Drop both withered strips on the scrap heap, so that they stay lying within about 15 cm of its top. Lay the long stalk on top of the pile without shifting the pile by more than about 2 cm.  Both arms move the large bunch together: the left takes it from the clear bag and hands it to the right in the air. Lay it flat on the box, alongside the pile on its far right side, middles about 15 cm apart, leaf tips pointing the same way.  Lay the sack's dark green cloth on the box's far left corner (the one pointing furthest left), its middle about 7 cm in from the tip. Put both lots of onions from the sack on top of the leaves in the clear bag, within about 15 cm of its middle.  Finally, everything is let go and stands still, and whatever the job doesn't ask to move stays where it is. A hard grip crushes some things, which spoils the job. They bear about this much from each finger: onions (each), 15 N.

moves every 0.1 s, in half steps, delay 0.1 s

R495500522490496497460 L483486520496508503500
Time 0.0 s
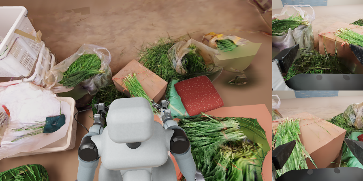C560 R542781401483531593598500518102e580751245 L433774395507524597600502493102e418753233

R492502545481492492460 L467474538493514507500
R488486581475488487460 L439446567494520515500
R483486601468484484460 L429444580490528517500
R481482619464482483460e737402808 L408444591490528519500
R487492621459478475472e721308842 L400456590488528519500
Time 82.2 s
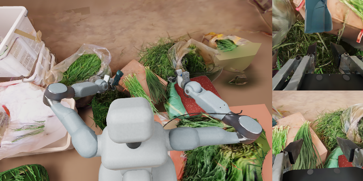C560 R566750435473557577595501532074e633687301 L443804437516588544594499466030e384679352

L507502527
L505500525e509514509
L505500523e507514507
L505500523
L507498523
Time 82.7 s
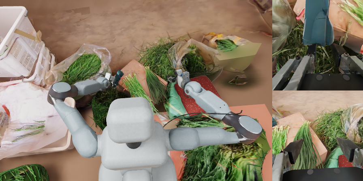C560 R566750435473557577595501532074e633687301 L445804442516588544594499467030e387682354

L505498521
L505500521
L505500523
L505500523
L500498514
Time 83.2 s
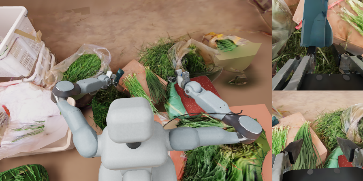C560 R566750435473557577595501532074e633687301 L447804448516588544594499467030e390683357

L499498504
hold
hold
hold
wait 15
L493498479
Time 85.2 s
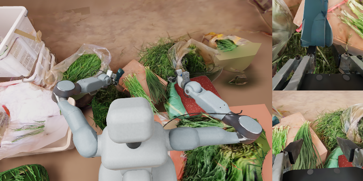C560 R566750435473557577595501532074e633687301 L447804449516588544594500467030e390682357

L485494458
L482482447500498502500
L486468448502496502500
L493430457506490501500
L493402461508484503500
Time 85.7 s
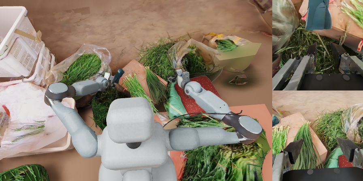C560 R566750435473557577595501532074e633687301 L442798439513588546596502471030e382678350

L479390461510476503540e449474439
L459396455510470503540e444486432
L428430447504464502540
L412452448502462502534
L393468450500460502522
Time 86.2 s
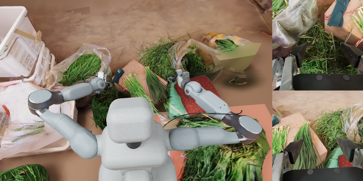C560 R566750435473557577595501532074e633687301 L425774427492585552600507504083e369673333

L389472450500460502511e455522426
L387472449499460504500e459528426
L393474450500460502500
L393474452500460502500
L389470454500458502500
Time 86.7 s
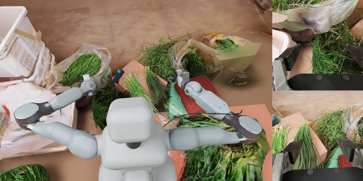C560 R566750435473557577595501532074e633687301 L398768415473585546592510537094e360676317

L387470453500458502500
L387470453502458502500e483522443
L385470453501458504500e484524448
L385474453500458502500
L383480453500458502500
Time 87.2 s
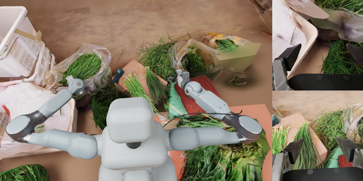C560 R566750435473557577595501532074e633687301 L368760402455584531572512569094e356680302

L379482452499458504500
L383498449498462502500
L382512447498464502500
L382528443496466501500
L385540441496468501500
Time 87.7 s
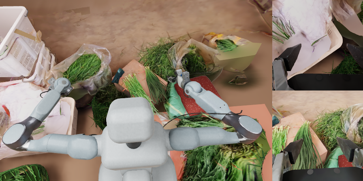C560 R566750435473557577595501532074e633687301 L338759389446583513544515589094e354684293

L385546439496470499500
L385546439494470499500
L385544439494470501500
L387544439494470501500
L389552440494470501500
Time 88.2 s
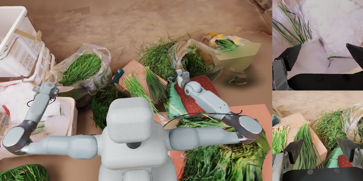C560 R566750435473557577595501532074e633687301 L310770374445584496520518596094e354686291

L391556440494470501500
L401568437494470501500e503516537
L409576438494470503500e506524549
L436574450494474501500
L452560462496480503500
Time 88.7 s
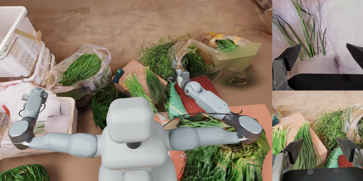C560 R566750435473557577595501532074e633687301 L287787361449583479495521598094e355688298

L473532478498490504500
L488510486
hold
hold
hold
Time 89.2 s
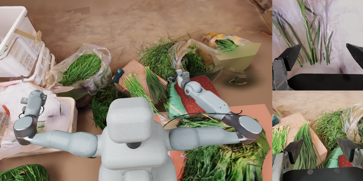C560 R566750435473557577595501532074e633687301 L283792357449582475488523597094e356690304

L491520493498496500500
L482538484498490500500
L475546475498488500500
L472548470498486502500
L472546470496486501500e513554528
L473544474496488501500e515562524
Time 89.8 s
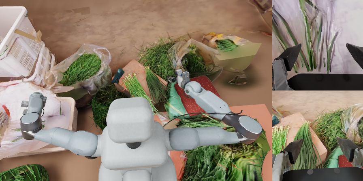C560 R566750435473557577595501532074e633687301 L279803354452583470480524595094e358694311

L484538480500490500500
L492524487
L497518494
L501518496
L501512496500500500495e503522494
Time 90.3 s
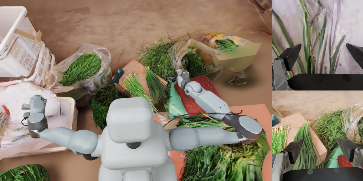C560 R566750435473557577595501532074e633687301 L276810351454582467475524594094e360703314

L500506498500500500495e501518492
L502506496500498498490
L501506494498500498490
L501506492498500500490
L502504488498500500490
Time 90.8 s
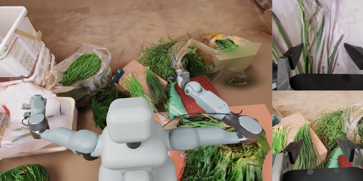C560 R566750435473557577595501532074e633687301 L276810352454583468475523594083e360705314

L502504488496500499490
L502504486496500498490
L500504484496500499490
L502504484496500499490
L502506484496500499495
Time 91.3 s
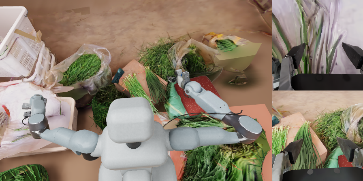C560 R566750435473557577595501532074e633687301 L276810353453583468475522594078e360705314

L502506484496500498495
L502506484496500498495
L502506484496500499505
L502504484
L502504484
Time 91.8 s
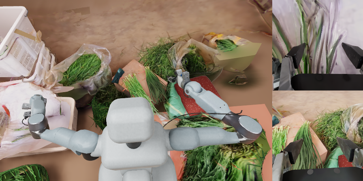C560 R566750435473557577595501532074e633687301 L276810353453583468475522594078e360705314

L502506484
L502506484
L502506484
L502506484
L502506484
L502506484
L502506484
L502506484
L502506484
L502504484
L502502484
L502502484
L502500486
L502500486e500518488
